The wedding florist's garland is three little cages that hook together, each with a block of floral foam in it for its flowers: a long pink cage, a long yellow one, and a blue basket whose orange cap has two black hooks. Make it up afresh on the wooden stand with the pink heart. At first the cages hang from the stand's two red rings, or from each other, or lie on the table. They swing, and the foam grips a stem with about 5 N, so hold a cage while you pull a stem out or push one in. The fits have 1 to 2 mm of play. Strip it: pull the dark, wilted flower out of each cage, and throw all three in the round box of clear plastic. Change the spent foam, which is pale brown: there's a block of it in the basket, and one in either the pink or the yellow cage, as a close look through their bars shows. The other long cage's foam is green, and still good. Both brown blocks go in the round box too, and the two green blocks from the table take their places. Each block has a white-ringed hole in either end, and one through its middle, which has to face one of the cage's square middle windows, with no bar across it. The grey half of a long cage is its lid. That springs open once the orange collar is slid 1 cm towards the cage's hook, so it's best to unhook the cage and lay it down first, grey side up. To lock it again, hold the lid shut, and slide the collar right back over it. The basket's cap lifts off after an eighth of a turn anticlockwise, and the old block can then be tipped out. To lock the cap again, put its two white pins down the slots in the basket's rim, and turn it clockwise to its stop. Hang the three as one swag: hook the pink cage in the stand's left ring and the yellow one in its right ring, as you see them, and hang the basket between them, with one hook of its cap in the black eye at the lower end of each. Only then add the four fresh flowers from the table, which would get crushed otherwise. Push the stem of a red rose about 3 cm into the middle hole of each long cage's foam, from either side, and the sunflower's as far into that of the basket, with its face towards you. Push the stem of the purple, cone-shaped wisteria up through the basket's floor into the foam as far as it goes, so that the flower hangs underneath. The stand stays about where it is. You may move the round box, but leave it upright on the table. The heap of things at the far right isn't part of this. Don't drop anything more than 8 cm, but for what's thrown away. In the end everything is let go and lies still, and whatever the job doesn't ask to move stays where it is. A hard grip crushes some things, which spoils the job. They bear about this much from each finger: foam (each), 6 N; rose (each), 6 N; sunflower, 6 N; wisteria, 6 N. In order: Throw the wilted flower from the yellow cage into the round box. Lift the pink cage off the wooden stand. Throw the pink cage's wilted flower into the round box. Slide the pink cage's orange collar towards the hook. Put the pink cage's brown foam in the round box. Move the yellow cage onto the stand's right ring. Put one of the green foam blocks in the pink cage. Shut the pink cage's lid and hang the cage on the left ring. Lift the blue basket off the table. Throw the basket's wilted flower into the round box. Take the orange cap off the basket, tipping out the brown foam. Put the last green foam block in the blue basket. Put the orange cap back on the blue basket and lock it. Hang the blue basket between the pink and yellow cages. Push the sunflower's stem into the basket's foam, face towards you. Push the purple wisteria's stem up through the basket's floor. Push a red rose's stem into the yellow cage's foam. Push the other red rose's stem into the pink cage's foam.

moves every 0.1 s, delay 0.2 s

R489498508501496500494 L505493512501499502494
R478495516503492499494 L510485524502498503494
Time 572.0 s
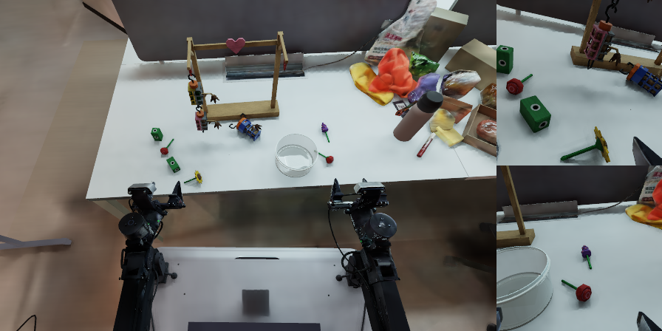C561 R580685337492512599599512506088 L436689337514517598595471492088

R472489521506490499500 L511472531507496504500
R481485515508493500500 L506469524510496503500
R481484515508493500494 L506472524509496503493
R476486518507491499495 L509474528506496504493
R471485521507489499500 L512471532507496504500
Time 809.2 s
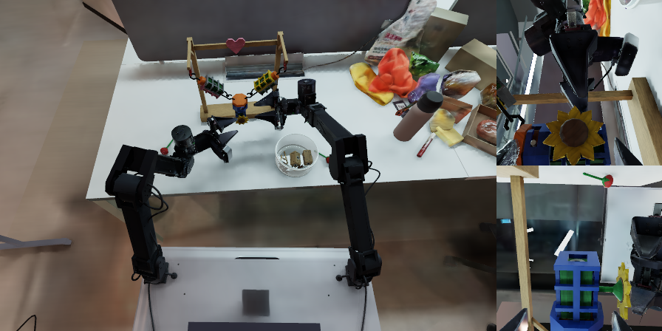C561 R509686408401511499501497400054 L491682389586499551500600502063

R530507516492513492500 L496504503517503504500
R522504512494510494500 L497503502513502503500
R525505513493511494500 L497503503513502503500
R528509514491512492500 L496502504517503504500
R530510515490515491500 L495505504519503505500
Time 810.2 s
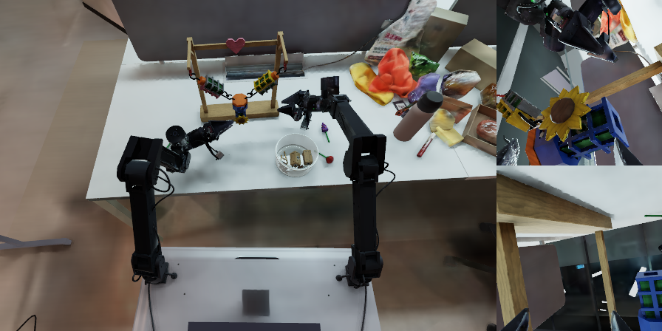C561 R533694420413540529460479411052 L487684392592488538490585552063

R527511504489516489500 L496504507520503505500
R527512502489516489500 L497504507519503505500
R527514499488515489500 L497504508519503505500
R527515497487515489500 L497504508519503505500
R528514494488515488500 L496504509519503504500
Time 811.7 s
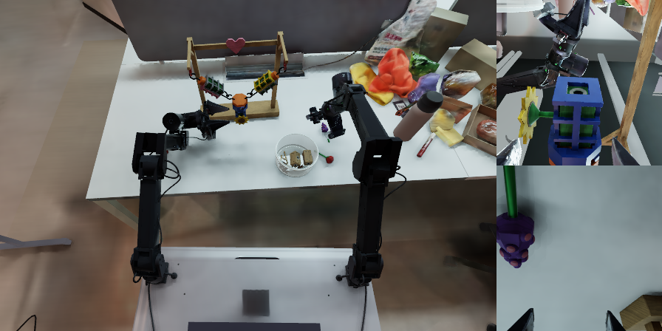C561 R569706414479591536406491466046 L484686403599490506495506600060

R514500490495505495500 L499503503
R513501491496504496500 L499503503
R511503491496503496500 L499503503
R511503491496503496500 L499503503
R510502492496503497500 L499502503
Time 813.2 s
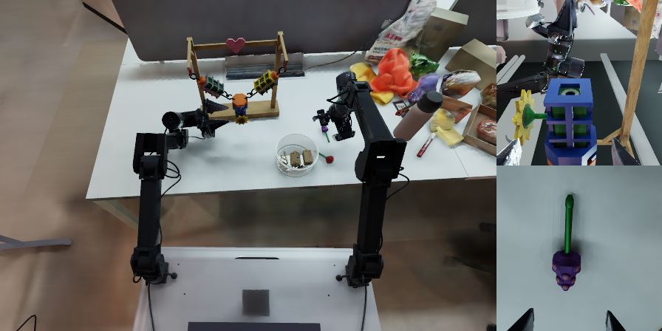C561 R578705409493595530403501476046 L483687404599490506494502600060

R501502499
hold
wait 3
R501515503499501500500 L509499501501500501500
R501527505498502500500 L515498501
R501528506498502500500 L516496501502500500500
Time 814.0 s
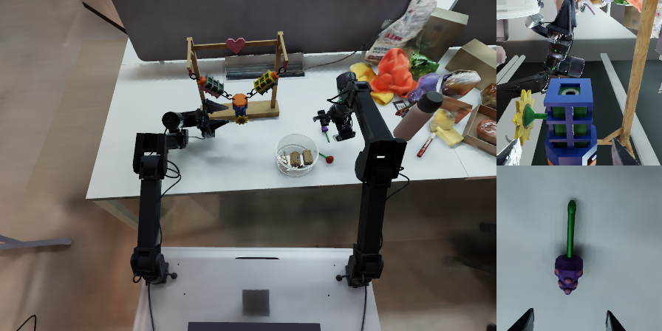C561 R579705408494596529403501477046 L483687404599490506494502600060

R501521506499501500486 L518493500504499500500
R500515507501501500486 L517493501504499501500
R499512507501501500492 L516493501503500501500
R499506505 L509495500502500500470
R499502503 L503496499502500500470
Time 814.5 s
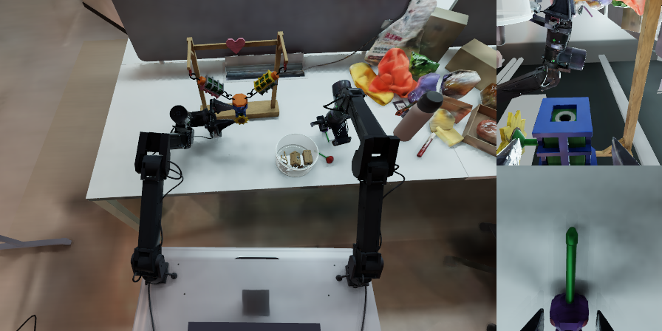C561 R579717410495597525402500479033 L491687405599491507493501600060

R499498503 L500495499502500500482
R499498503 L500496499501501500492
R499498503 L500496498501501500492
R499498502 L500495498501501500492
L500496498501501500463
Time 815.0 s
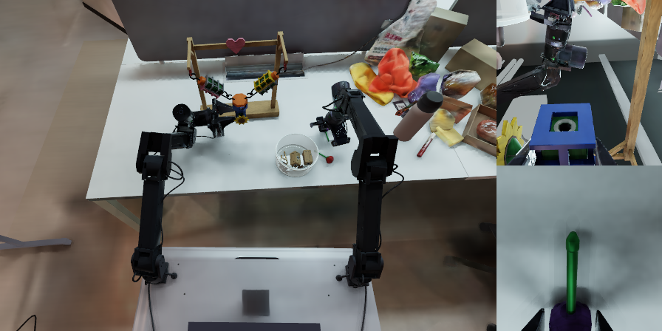C561 R579718410495597525402500479032 L492687406599491507492499600038

L500497498
L500497499
L500497500
L500498500
hold
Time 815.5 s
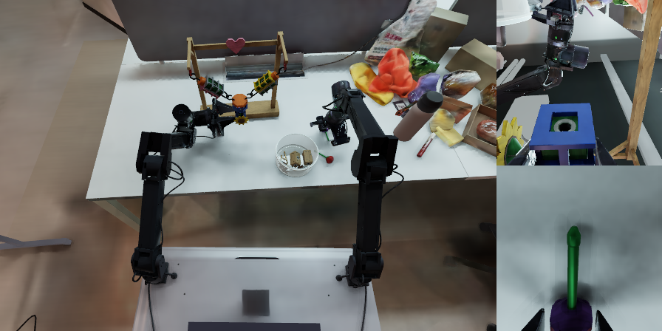C561 R579718411495596526402500480032 L492687405599491507493499600038

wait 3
L501498496496496500490
L501498493492493500490
L501498495490491500490
L502500496490491500490
L501502496490491500490
L501501495491492500490
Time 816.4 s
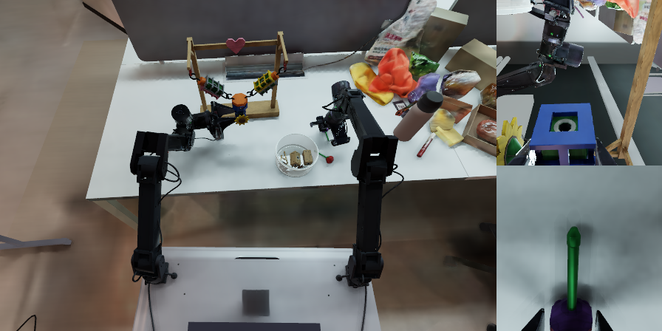C561 R579718411495596526402500480032 L492685403599492513487507599038

L501502496493493500490
L501502498496496500490
L501503500
L501503500
L501503499
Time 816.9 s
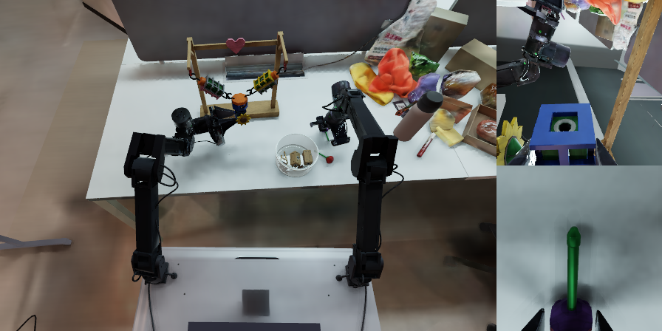C561 R579718411495596526402500480032 L492684401597494525477519595038

L501503499
L501503499
L501502500
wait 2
R500500500500500500495
R500500500500500500495
R500500500500500500495
R500500500500500500495
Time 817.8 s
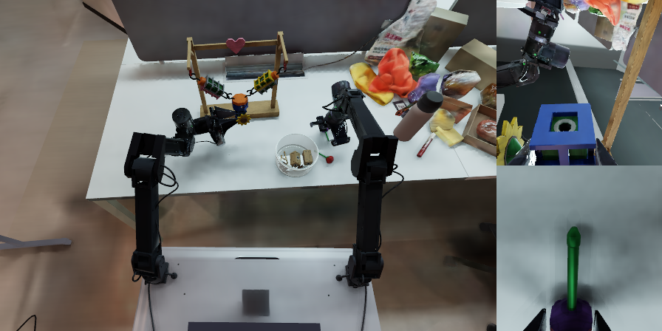C561 R579718411495596526402500480029 L493685401597494525476519595038

R500500500500500500495
R500500500500500500495
R500500500500500500495
R500500500500500500495
R500500500500500500508
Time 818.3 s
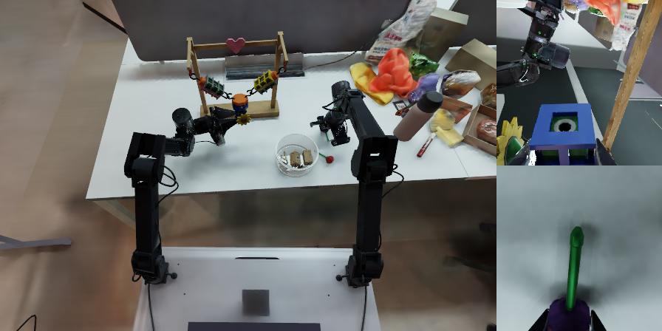C561 R579718411495596526402500480025 L493685401597494525476520595038

hold
hold
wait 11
R500494500
R500488500
R498479498
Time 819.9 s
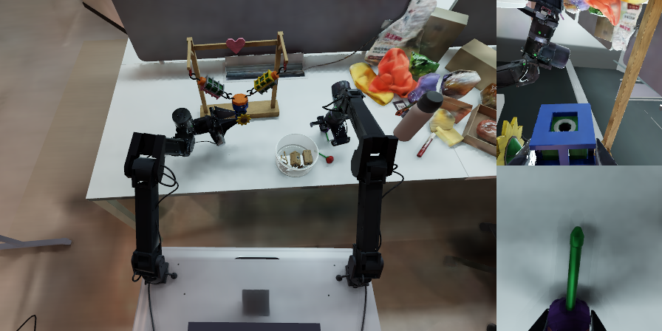C561 R579718411495596526402500480025 L493685400597494525476520595038

R496474496
R483471489501493495500
R471470484502487490500
R462470484504482488500
R463472486505482487500
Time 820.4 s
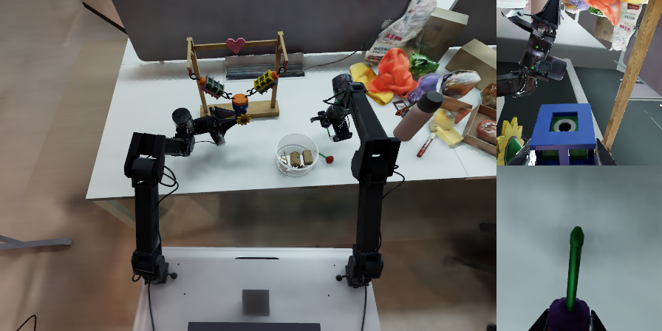C561 R576708409497596527403504476025 L493685400597494525476520595038

R469475489507483487500
R472477491508483486500
R473480491508483486500
R474482491508484485500
R474484491508484485500
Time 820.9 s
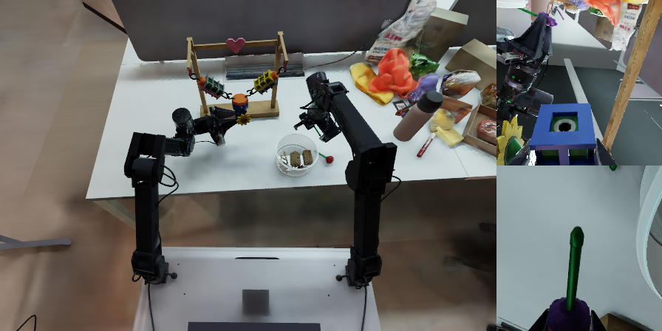C561 R559696402506593536416525451025 L493685400597494525476520595038

R475485491509484485500
R477488490508484485500
R477489491508485484500
R477492490508485483500
R477493490508485483500
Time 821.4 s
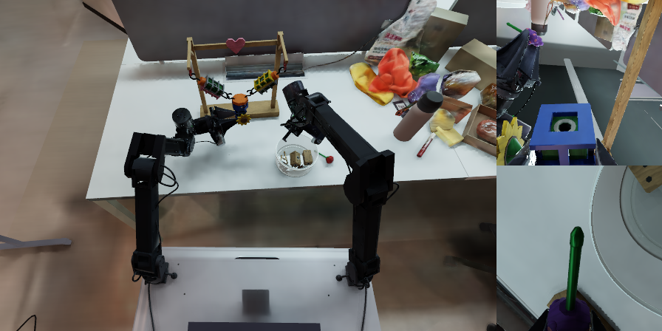C561 R547691396513587548437545437025 L493685400597494525476520595038

R478494490507485483500
R479495491507485483500
R480497491507485483500
R480498491507486483500
R480499492507486482500
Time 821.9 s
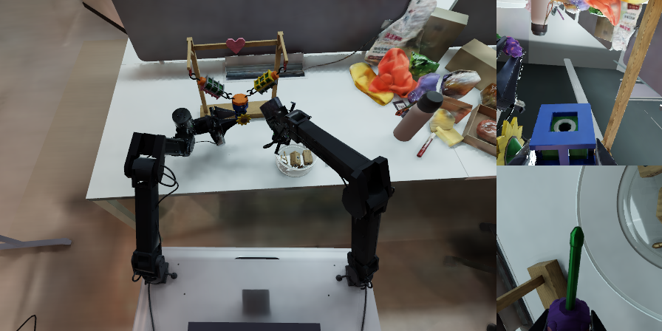C561 R534689389519576562471565430025 L493685400597494525476520595038

R480500492507486482500
R480502493506486482500
R481502493506486482500
R481504494506486482500
R481506495506486482500
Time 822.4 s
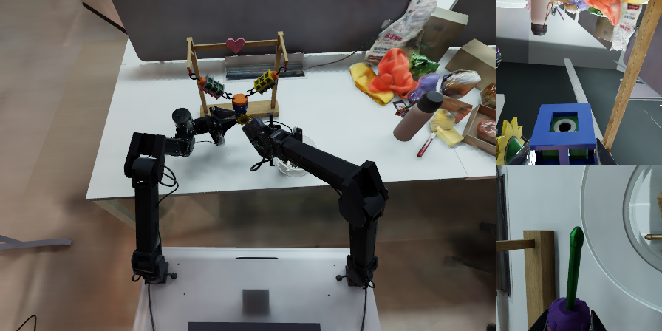C561 R524692383521566573505573432025 L493685400597494525476520595038

R482506497506486482500
R482509497506486481500
R483510498506487481500
R482510499506487481500
R484509501506487481500
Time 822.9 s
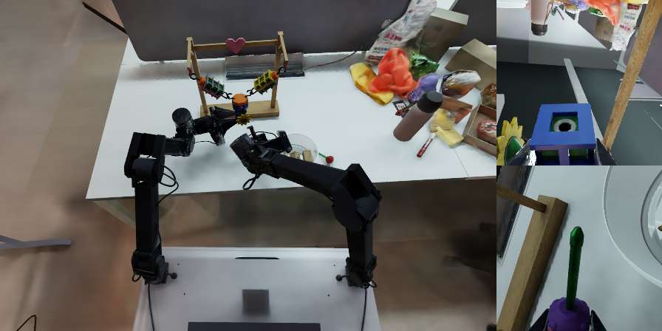C561 R515696380517555582540572443025 L493685400597494525476520595038

R484509501506486481500
R485509503506486481500
R484509504506486481500
R485509505507487481500
R486509506507487482500
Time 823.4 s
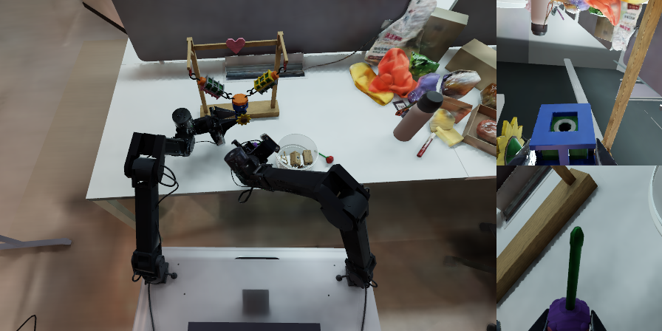C561 R507701379510545589570561462025 L493685400597494525476520595038

R487507508507486482500
R487506509506486482500
R487506511506485482500
R488506512506485482500
R490505514506485483500
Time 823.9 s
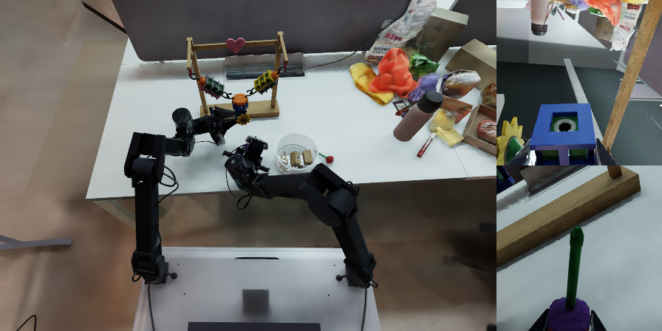C561 R500706381500535594590541485025 L493685400597494525476520595038

R491503515507486483500
R491501517507485483500
R492499518507485483500
R492496519507485484500
R493494518507487486500
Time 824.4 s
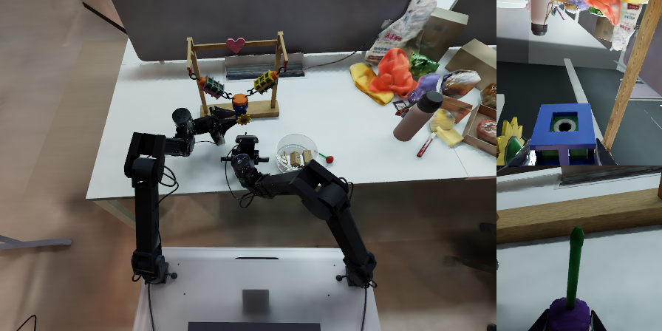C561 R496709388486530594598516510025 L493685400597494525476520595038

R494494514506490489500
R497496512504494494500
R498497510503497498500
R499498509
R500498509
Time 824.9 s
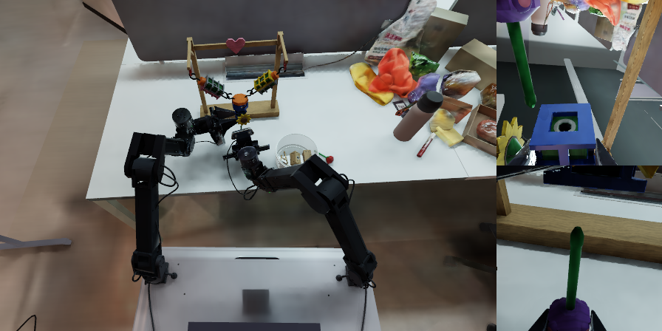C561 R495708394477527593597498525025 L493685400597494525476520595038

R500498510
R500498510
R500498508
R499499504
R499500502
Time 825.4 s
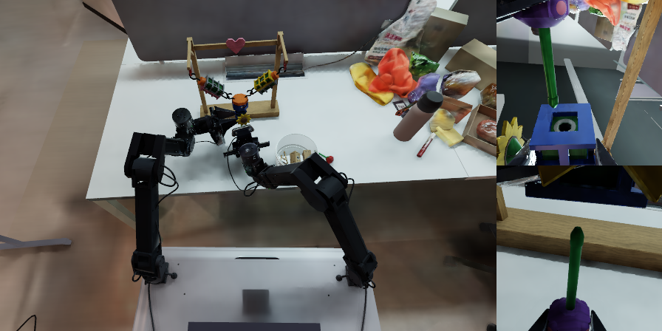C561 R496708398476526594597498525025 L493685400597494525476520595038

R498500501
R498500501
R498501501
hold
hold
R499497501
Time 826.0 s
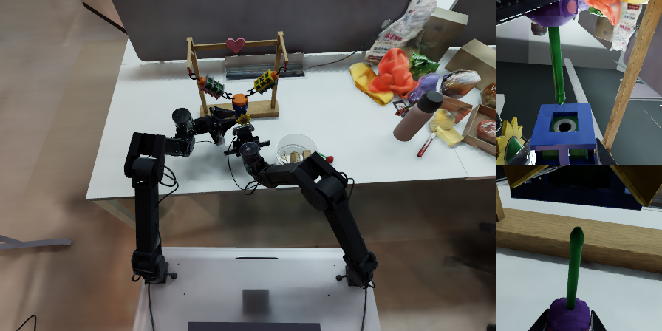C561 R496708398476526594597497526025 L493685400597494525476520595038

R500498501
hold
hold
hold
hold
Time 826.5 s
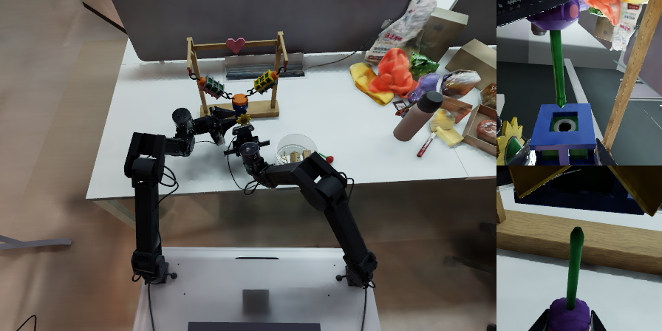C561 R496708399476525594597498526025 L493685400597494525476520595038

R500497501
R500494502
R500491502
R500490501
R500491501
R500494500
R500497500
R501497500
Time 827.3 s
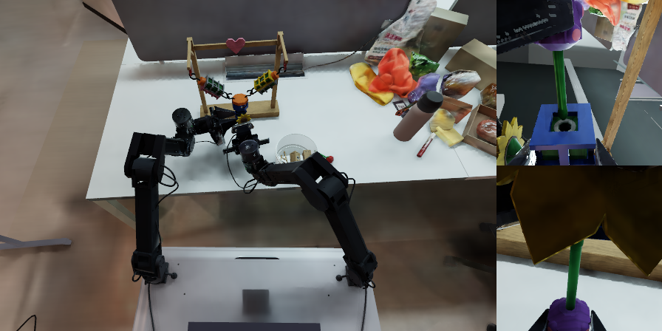C561 R495706399475525594597498526025 L493685400597494525476520595038

R501497500
R500497500
R500497500
hold
hold
hold
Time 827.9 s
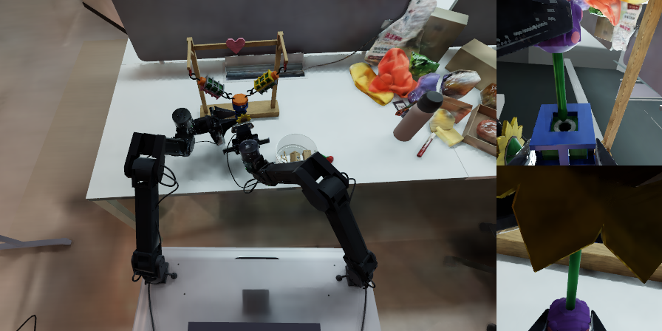C561 R495705399475526593596498526025 L493685400597494525476520595038

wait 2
R500496500
R500493501
R499491502
R499490502
R500488502
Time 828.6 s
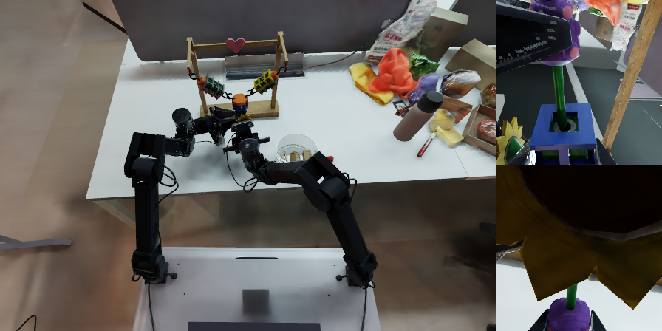C561 R495703399475525594597498526025 L493685400597494525476520595038

R500484503
R499480503
R499476504
R499479504503500503500 L500503499
R498481503504500504500 L500503498
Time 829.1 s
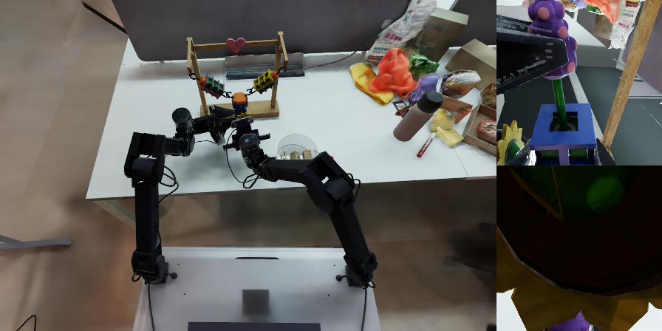C561 R496701400476530593596496526025 L493684401596494526475518595038

R498482503504501504500 L500503498
R498483504504501504500 L500503499
R499486503504501503500
R499490502503501503500
R499490502503501503500
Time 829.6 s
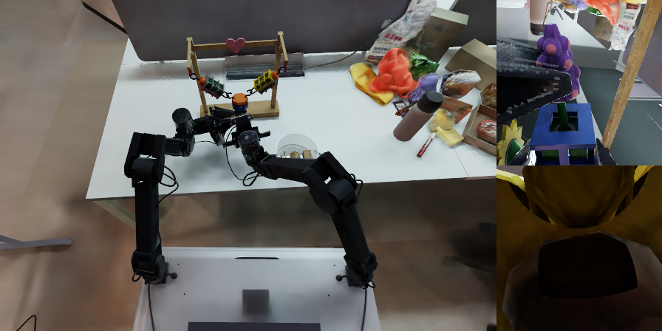C561 R496698400476529593596496526025 L493685401596494526476520595038

R500491502503501502500
R500492502503501502500
R500493502
R500494502
R500495502 L500502499
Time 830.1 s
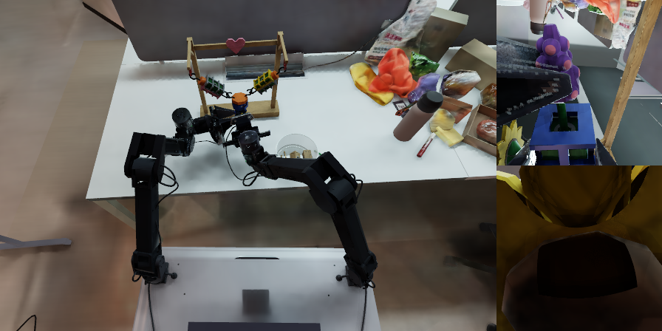C561 R495697401476528593596496526025 L493684401596494526476518595038

R500495501 L500502499
R500496501 L500503499
R500497501 L500503499
R500497501 L500503500
R500497501 L500503500
R500497501 L500503500
R500497501 L500502500
R500497501 L500502499
R500497501 L500502499
R500498500
R500498500
R500498501
R500498500
R499498500
hold
R500499500
R501499500500501501500
R501500500500501501514
R501500500500501501513
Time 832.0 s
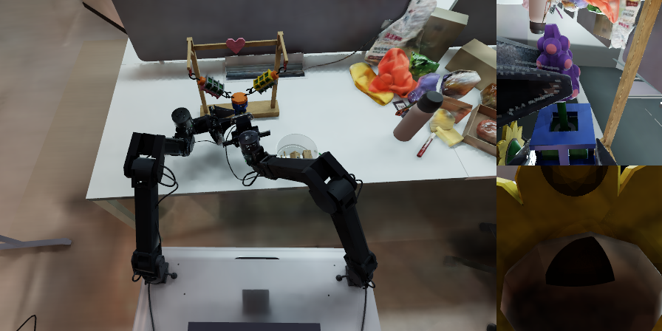C561 R495697401476527593597497526025 L492684401596494526475518595038

R500513496495499497507 L500494502504499500490
R497513496495497497500 L501494502503499500490
R497514495495497497500 L501495501503499500490
R497513496495497497500 L500495501
R497512496495497497500 L500495501
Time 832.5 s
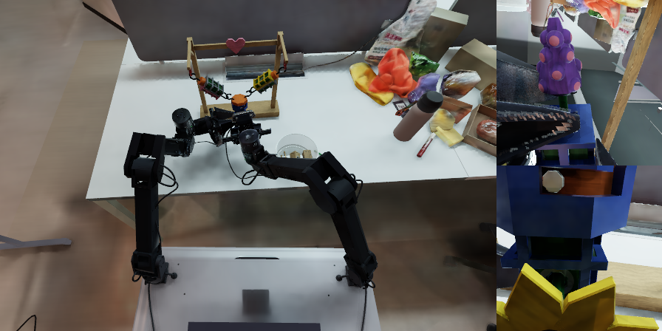C561 R496693402479522595598499522037 L492686400597495525476521595038

R497512496496498497500 L500495501
R501508483497499498500 L500496501
R505504468497499498500 L500496501
R505504473498500498500 L499495502
R507509474498502497500 L498497506506503499490
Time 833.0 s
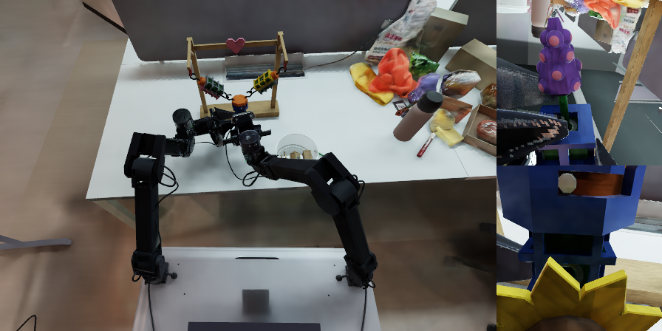C561 R496692398476524594597500525037 L493686400597495525476521595038

R509514468497502496500 L498500510510507499490
R508512470498502496500 L498503508510507500490
R505510484498502497500 L497506508510509501490
R507512496498503497500 L497505511513511501490
R508513499498503496500 L497504508509507500518
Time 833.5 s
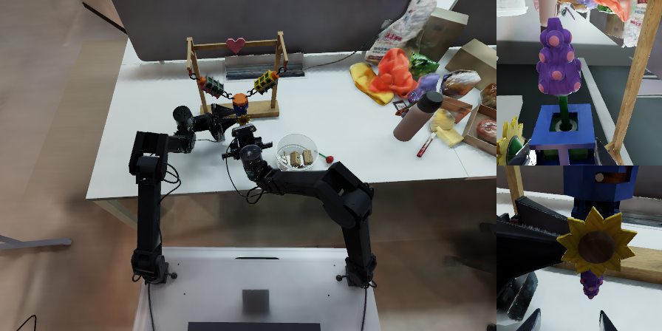C561 R496690385474523594596501527037 L493686403598493517484509598038

R508513499498503496500 L497503502502503500518
R508514499497502496500 L499501500499500500515
R507514499497502495500 L499502501
R505512500498501496500 L499503502
R504508500499501497500 L499501502
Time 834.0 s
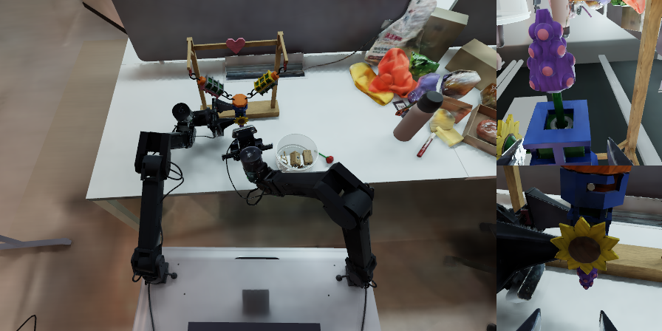C561 R496691384475523594597501526037 L492687405599492508492499600054

R502506500
R501504500
R500503500
L485502500
L470503499
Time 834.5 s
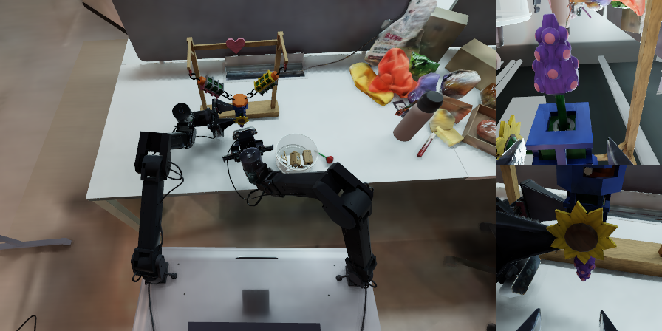C561 R497693384476525594597499525037 L492687405599492508492501600054

L465505497
R514497494498498499500 L480500491495499498500
R527494489496497498500 L498491485490499495500
R531489488497496499500 L508484483489499494500
R530488487497494499500 L506477485490496493500
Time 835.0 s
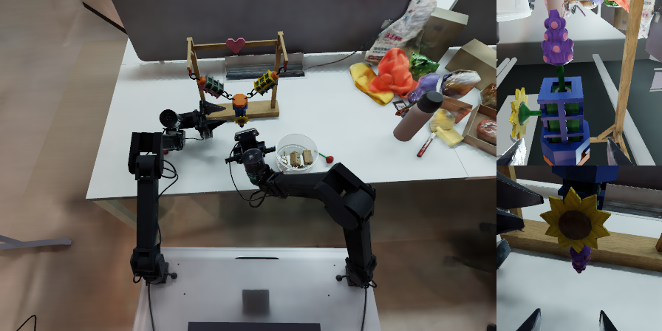C561 R501694382476528593597497526037 L481687404599490511489504599054

R531493486496493498500 L503478486489495493500
R528493486496493498500 L503480487489495493500
R530494487496494498505 L504481487489496492500
R531495487495493498505 L504480487488496492500
R530496487495493498500 L504481487488496492500
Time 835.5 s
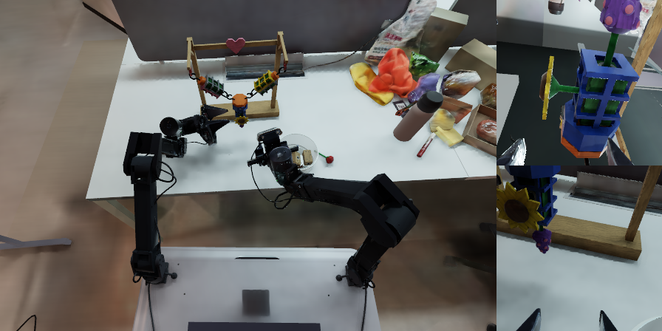C561 R518689377471534589595497532038 L484679397597483518486522596054

R530497487495493497500 L504482488489496492500
R531500487495492497500 L504484490489496492500
R530500488495492497500 L503485491489496493500
R530502488494492497500 L503485491489496492500
R531504488494491497500 L503486492489497492500
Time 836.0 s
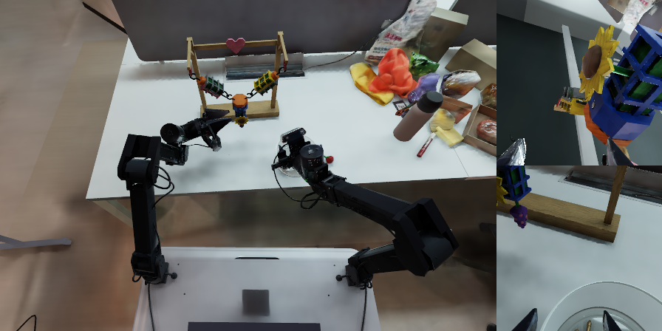C561 R535688372466542584592496539042 L486671391593476528483541590054

R531505488494491497500 L503488492489497492500
R530507489494490497506 L503487492489497491500
R530509490493490496506 L504487492488497491500
R529510490493490496500 L503487492488497491500
R528511492494490497500 L503488493489497491500
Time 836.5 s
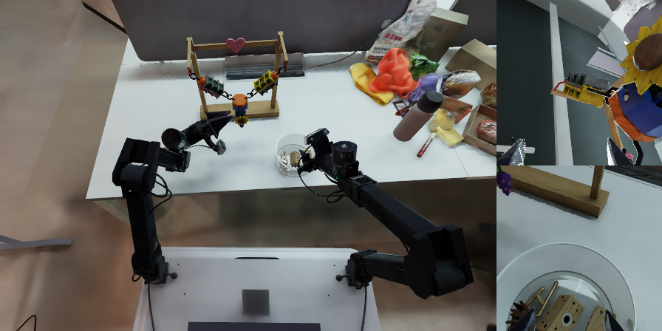C561 R552689368460551576587496548046 L488665386588471537485557581054

R528511495494489498500 L503490495489497491500
R527513496494489497500 L503492495489498491500
R526516496494489497500 L503492496489498491500
R525519498494489498500 L503492496488498491500
R524520499494490498500 L503492496488498491500
